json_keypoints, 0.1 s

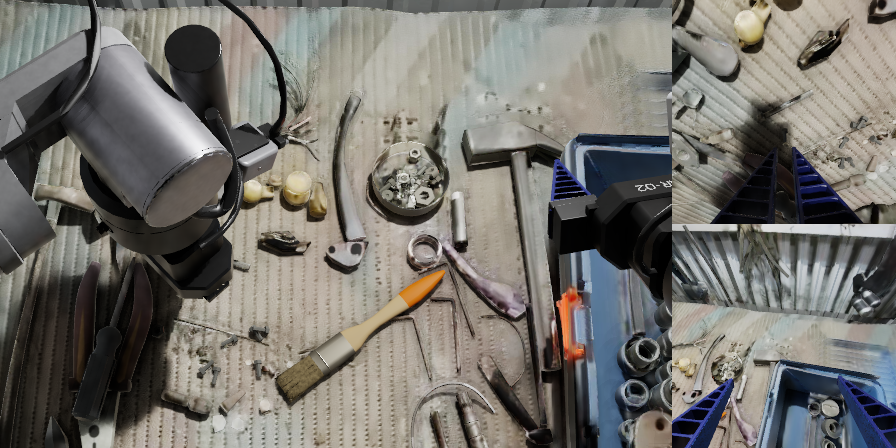R 437 -217 192, 81 13 -57, 16 -99 -1, 103. L 403 141 32, 0 0 -100, -72 -69 0, 17. Camera 140 9 831, 36 -1 -93, -2 -100 0
{"right": {"points": [340.4, -232.7, 261.2, 427.7, -155.9, 192.7, 447.1, -277.8, 192.0]}, "left": {"points": [403.5, 141.7, 152.3, 389.9, 128.9, 32.4, 416.3, 154.1, 32.2]}}

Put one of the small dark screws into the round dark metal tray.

{"left": {"points": [403.3, 141.4, 145.3, 389.8, 128.8, 25.3, 415.9, 153.7, 25.2]}}
